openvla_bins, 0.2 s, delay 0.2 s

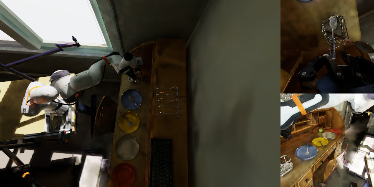R -50 -231 1230, 11 10 99, -84 -52 14, 35. Camera 1270, 0 -28 -96

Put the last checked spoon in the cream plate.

129 128 133 127 127 128 103
